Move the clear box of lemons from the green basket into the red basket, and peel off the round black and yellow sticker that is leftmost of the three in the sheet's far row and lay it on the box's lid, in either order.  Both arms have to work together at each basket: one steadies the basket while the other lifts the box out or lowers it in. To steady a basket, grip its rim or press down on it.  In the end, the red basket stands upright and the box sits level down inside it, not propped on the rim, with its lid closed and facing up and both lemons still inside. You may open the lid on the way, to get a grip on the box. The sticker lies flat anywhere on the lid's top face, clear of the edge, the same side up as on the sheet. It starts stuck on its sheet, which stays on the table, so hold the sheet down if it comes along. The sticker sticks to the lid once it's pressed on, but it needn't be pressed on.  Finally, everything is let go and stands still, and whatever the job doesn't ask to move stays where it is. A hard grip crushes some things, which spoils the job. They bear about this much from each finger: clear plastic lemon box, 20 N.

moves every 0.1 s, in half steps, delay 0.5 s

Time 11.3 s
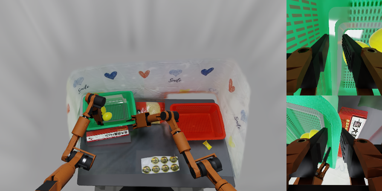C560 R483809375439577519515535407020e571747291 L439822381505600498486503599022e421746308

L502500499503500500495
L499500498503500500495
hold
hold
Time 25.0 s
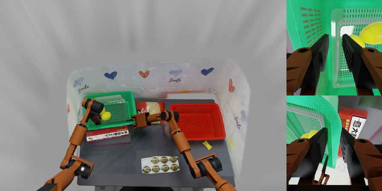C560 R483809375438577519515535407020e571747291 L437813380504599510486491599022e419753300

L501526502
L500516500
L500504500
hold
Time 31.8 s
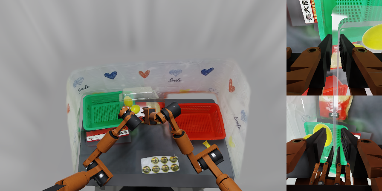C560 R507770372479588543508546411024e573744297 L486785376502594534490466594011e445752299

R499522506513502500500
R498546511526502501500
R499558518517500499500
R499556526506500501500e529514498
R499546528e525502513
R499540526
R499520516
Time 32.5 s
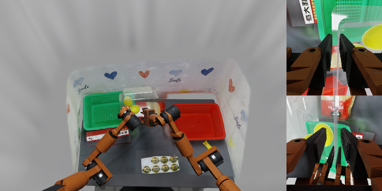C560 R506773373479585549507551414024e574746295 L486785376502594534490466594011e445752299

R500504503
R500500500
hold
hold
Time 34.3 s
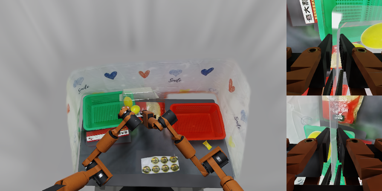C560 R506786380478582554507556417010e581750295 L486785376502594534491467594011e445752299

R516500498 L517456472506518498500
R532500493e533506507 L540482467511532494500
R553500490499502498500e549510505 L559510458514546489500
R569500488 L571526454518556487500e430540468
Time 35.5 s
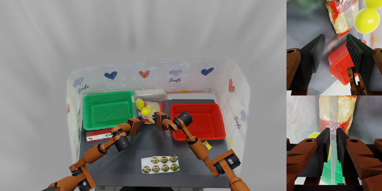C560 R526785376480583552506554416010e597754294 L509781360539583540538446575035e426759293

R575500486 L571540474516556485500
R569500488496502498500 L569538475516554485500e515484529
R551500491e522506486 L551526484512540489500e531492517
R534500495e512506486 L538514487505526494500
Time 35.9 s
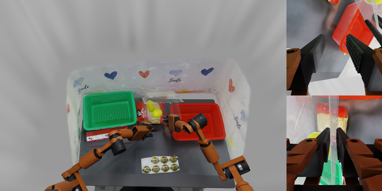C560 R543786372481585550505552414010e608758290 L525788351563573527559432543035e418762288

R515502496 L518506494503512498500
L506500501
hold
hold
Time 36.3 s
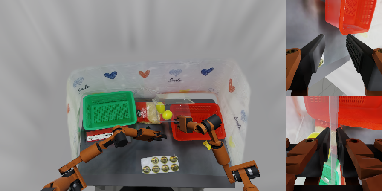C560 R558785370482586548504549413010e617759287 L540797346577564506563423508035e416759293

R509496498e499502496
R532490499e495508486
R563486500e492514476
R591486494496502501500e490516467
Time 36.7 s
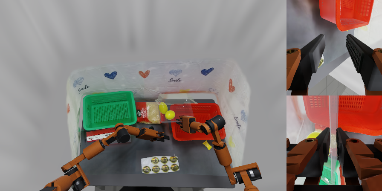C560 R560786369482586547504549413010e619760285 L543798345578562502562422502035e419758295

R611494484494504502500e489518463
R619504475494506502500e493518458
R614512469493506500500e494516462
R593514467494504499500e495512471
R557510476e498508481
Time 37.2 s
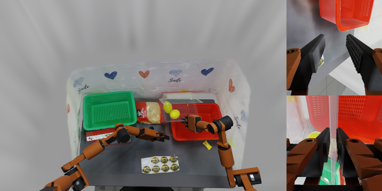C560 R570783369482586547505549413010e618762282 L543798345578562502562422502035e419758295

R522504489e500502493
R503500498
hold
hold
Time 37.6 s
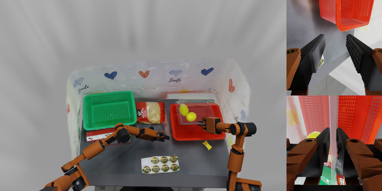C560 R594784364483588544503545411010e617765275 L543798345578562502562422502035e419758295

hold
R503502500 L512508516
R503504500 L525514533
R504506502 L539518551
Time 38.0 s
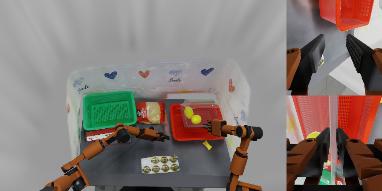C560 R599785362484589543502544410010e616766272 L543798345578562502562422502035e419758295

R506508501 L546522561
R506506501 L553526543e569478521
R506506501 L554530522e563484510
R504504502 L546530505
R503504500 L537524502
L520512500
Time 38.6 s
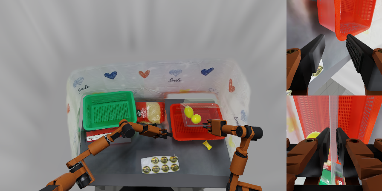C560 R599785362483588544502545411010e616766272 L549802352578562501562422501035e426755299

L507502500
hold
hold
R500504500 L500500500500500500495
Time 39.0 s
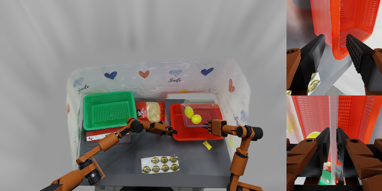C560 R600786362483588544502545411010e617766271 L558809357578562502562422502035e437751302

R500510500 L498500501500500500495
R500516500 L500498500500500500493
R500520500 L500500500500500500493
R500512500 L500502500500500500493e492494509
L500500500500500500493e492494509
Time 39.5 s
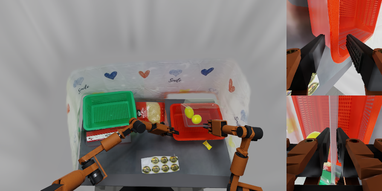C560 R600787362483588544502545411010e617767271 L560810357578562501562422502035e440751302

L498498501500500500493
L500500500500500500493
L500500500500500500493
L500500500500500500494
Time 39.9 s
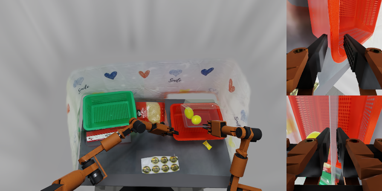C560 R601790362483588544502545410010e617767269 L560809357579562501562421502025e440751302

L500500500500500500495
L500500500500500500495
R500526500496500501500 L500500500500500500507
R500550500493500500500
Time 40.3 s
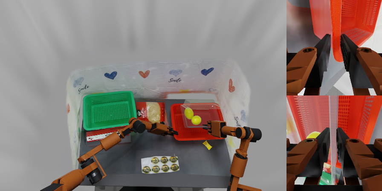C560 R601790362483588543502544410010e617767268 L560809357579562501562421502016e439750303

R499564498493500500500
R499570498493500500500
R500572497492500499500
R500572497492500499500
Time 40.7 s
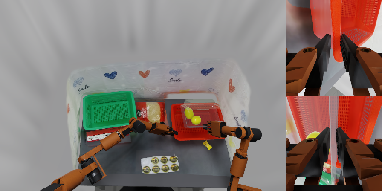C560 R601791363483589543502544410010e617768268 L560809357579562501562421502016e439750303

R500558497482500499500
R499544496472500499500
R498528501466500498500
R500524500462500499500
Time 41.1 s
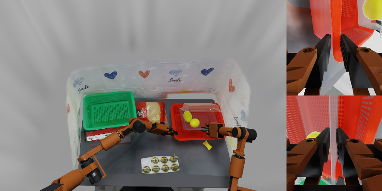C560 R601804363483591539502539408010e617768266 L560809357579562501562421502016e439750303

R500516503467500500507
R500512503472500499500
R500506503484500499500
R500500503496502501507
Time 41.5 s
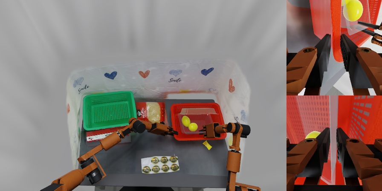C560 R601816361484596523502524403010e616766271 L560809357579562501562421502016e439750303

hold
hold
hold
hold
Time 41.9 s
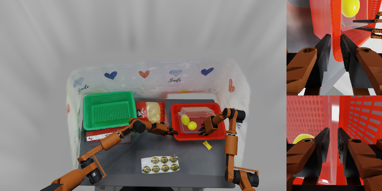C560 R601819362484599502503502400013e615759286 L560809357579562502562421502016e439750303

R500498500499500498514
R500496500499500498511
R500486497506500498508
R501474494512500496500
R501446494516500495500
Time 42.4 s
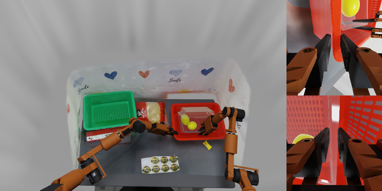C560 R601819362484599501503501400013e615758288 L560809357579562502562421502016e439750303

R499422496519502495500
R498398501516502495500
R499382506512500493500
R497382522511500494500
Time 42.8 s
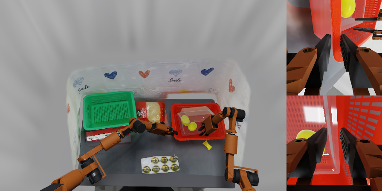C560 R601817362486599503503503400023e615759287 L560809357579562502562421502016e439750303

R497394532508502494500
R497422565502502496500
R496448594496500498500
R496474594493500498500
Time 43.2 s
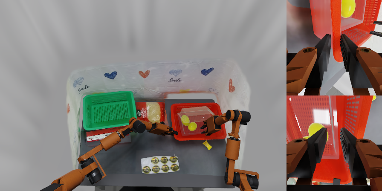C560 R601800361489598514502515401023e615759285 L560809357579562502562421502016e439750303

R496490584493500498500
R497530532493500498500
R500560487494500499500
R502584456492500499500
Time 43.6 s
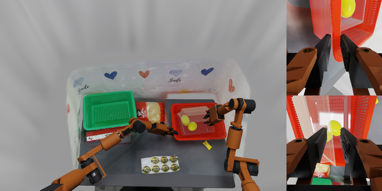C560 R600781371493598517502517402023e613750298 L560809357579562502562421502016e439750303

R501588449492500499500
R501584454493500500500
R501576462494500499500
R501560469496500501500
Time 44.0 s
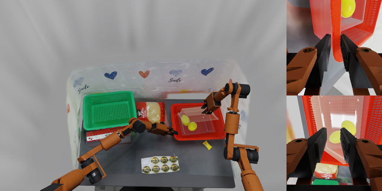C560 R600782383494599513502513401023e611741307 L560809357579562502562421502016e439750303

R502548476
R502526489
R499508496
R507472490502500499500
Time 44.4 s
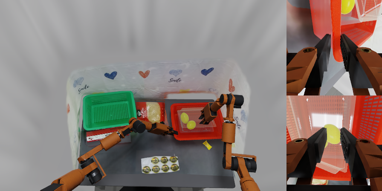C560 R599800374494600507503507400023e611750299 L560809358579562502562421502016e439750303

R514446479507500500500
R523418467513500500500
R530398457514502499500
R526418468512502499500
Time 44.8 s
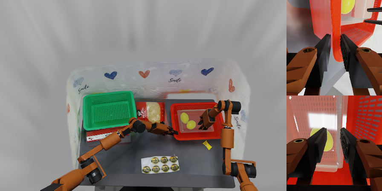C560 R599809369494600505503505400023e612754294 L560809358579562502562421502016e439750303

R517444477508500501500
R509472488
R503492498
hold
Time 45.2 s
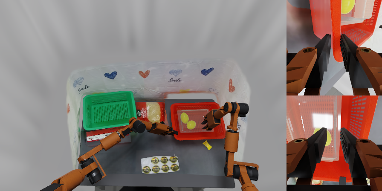C560 R603795365494599512503512401023e615755292 L560809358579562502562421502016e439750303

hold
R500500500500500500540 L494494499500500500521
R500500500500500500540 L487490500500500500521
R475502487499484498530 L463478498496496501516
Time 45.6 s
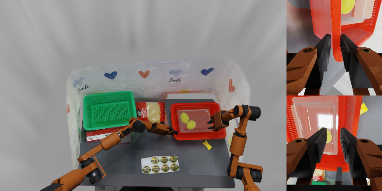C560 R606784361494598518502518402023e618755291 L560809358579562502562421502016e439750303

R448500474498470497511 L441468492492490503500
R413500458498452494500 L430490478480474510500
R389500446497438492500 L429514463466460515500
R381508440497434492500 L431524455461454517500
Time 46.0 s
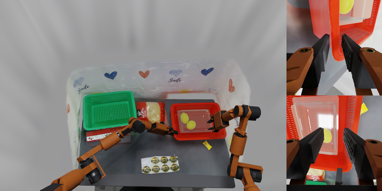C560 R606784361494598518502518402042e617755291 L559808357579562502562421501027e437751303

R382516441497434492500 L431526452459450519500e502546430
R385532444497436492500 L432526451457450520500e515542431
R388546445495436494500 L434526450457450520500
R390558445495438494500 L431524452457450520500
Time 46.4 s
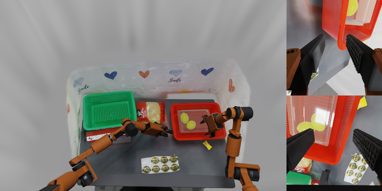C560 R593784354493599514530516406062e614756290 L548804354575566505564426520035e428755299

R390566445497440492500 L431526449457448520500
R393568445497440492500 L437528450461452517500
R393568445497438492500 L441530449462456516500
R397568447497442492500 L456544448472468513500
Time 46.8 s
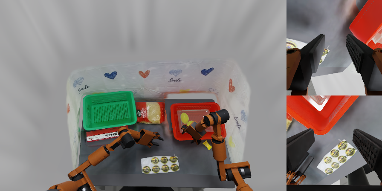C560 R569789342493599509572511431062e605758288 L533810343562578507557448564035e427763286

R401570449496446495500 L472554446483480508500
R432578466498464497500 L485554454492490503500
R461584482499480498500 L492548463
R486572491499492498500 L497526482e482504489
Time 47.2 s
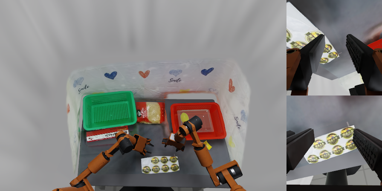C560 R546803331496600503595504471062e597761284 L519816333548588502533479592035e429767277

R496558495 L498508494e485500506
R500532500
R500508500e506498505
Re506498508
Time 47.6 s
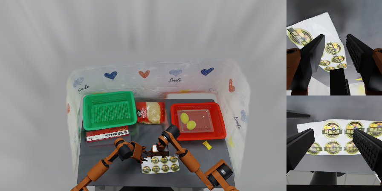C560 R528819323499600501600501504062e589762281 L514825324544590499522491597035e429771268

hold
hold
hold
R500502500
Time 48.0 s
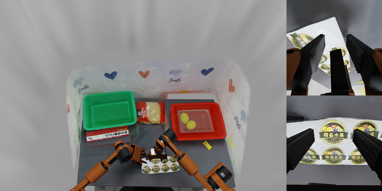C560 R527829321499600500600501506062e589763278 L513828322543590499522491597035e426771267

R502504499 L500502500
R502506499 L500504500
R500506500 L502504499
hold
R500502500 L500502500
R500504500 L500502500e490498510
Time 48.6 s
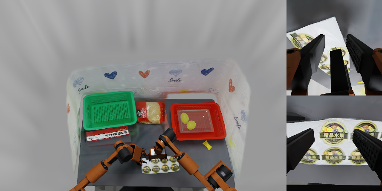C560 R527829322499600500600501506062e589763279 L513828322544590499521491597035e426771267

R500506500 L500504500e490498510
R500506500e507498510 L498504501
Re508496511
L500502500
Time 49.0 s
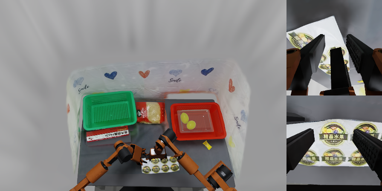C560 R527829322499600500600501506062e589763279 L513828322544590499521491597035e426771267

R500504500 L500504500
R500506500 L500506500
R500506500 L500504500
hold
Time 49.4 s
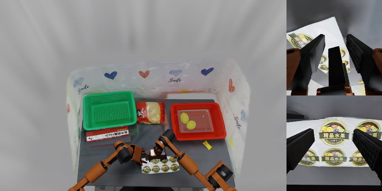C560 R527830321499600500600501506062e590763279 L513829322544590499521491597035e425771268

L500504500
L502506499
L500504500
L500504500
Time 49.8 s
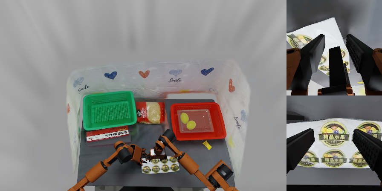C560 R527831322499600500600501506062e590763280 L513829322544590499521491597035e425771268

L500506500
L500506500e492498506
L500500500
L500500500
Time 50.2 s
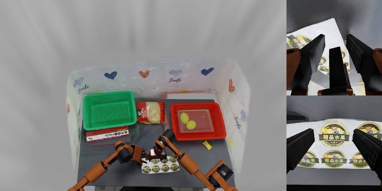C560 R527831322499600500600501506062e591763280 L513830322544590499521491597035e425771268

hold
hold
R502502499
R503502500
